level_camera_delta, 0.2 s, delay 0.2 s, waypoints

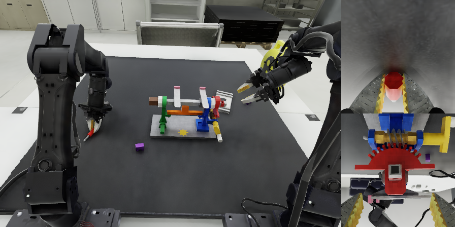R 263 349 512, -78 63 2, -1 2 -100, 53. L -276 506 486, -14 86 -49, 96 -1 -30, 13. Camera 522, 2 65 76, 100 -4 0

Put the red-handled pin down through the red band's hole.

R500500500499500501501 L500473502501500500487
